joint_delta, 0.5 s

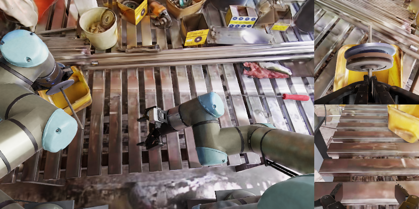R joints 94 -85 149 -158 -45 96, 293 16 61, 0 72 -70, 100 0 0, 88. L joints 55 -101 130 -128 -70 -244, 454 288 166, 31 20 -93, 52 -86 -1, 8. Camera 73 -15 776, 42 -6 -91, -6 -100 3

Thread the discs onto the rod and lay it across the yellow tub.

L463549586355557469492
